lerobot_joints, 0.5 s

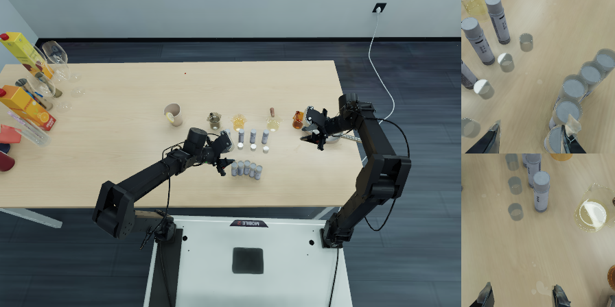R joints -4 98 82 -63 -42 -76, 357 -211 151, 16 66 -74, 97 -24 -1, 43. L joints -29 74 42 -12 29 27, 271 70 122, 32 -73 -61, -91 -41 1, 44. Camera -159 45 957, 47 3 -88, 3 -100 -1
{"right_j1.pos": -4.4, "right_j2.pos": 97.5, "right_j3.pos": 81.8, "right_j4.pos": -62.7, "right_j5.pos": -42.0, "right_j6.pos": -75.7, "right_grip.pos": 49, "left_j1.pos": -28.6, "left_j2.pos": 73.6, "left_j3.pos": 41.8, "left_j4.pos": -11.7, "left_j5.pos": 28.6, "left_j6.pos": 26.8, "left_grip.pos": 51}

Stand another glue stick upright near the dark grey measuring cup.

{"right_j1.pos": -4.5, "right_j2.pos": 97.8, "right_j3.pos": 81.8, "right_j4.pos": -63.7, "right_j5.pos": -41.0, "right_j6.pos": -75.7, "right_grip.pos": 50, "left_j1.pos": -13.3, "left_j2.pos": 73.8, "left_j3.pos": 35.7, "left_j4.pos": -18.0, "left_j5.pos": 51.4, "left_j6.pos": 51.2, "left_grip.pos": 51}
